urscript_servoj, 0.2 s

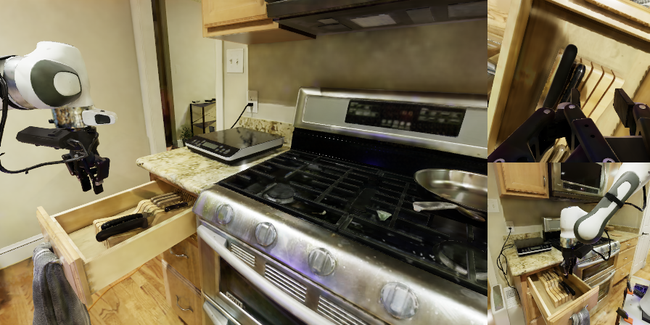R joints 16 -5 8 -147 1 144 20, 410 174 31, 0 0 -100, -3 100 0, 40. Camera 33 -414 320, 87 35 -34, 38 -93 2
servoj([0.2716, -0.0825, 0.1321, -2.5694, 0.0095, 2.5052, 0.3518])
rq_move(139)

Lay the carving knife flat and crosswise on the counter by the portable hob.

servoj([0.2609, -0.0377, 0.1268, -2.5420, 0.0153, 2.5084, 0.3875])
rq_move(162)
